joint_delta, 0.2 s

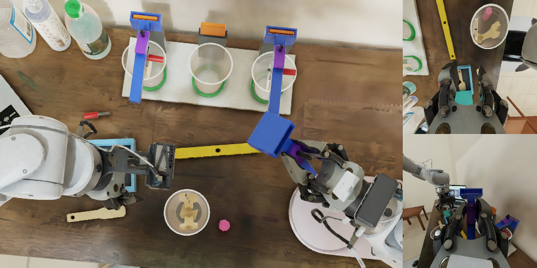R joints -76 -24 43 -109 -52 -23 -47, 339 -113 296, 39 85 35, 91 -42 0, 19. L joints 42 -31 -23 -123 33 -26 -57, 270 115 130, 0 -44 -90, -100 -8 4, 40. Camera 227 -1 1007, 16 2 -99, 14 -99 0

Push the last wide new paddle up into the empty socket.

R500500500500500500500481 L531517472516511475509502
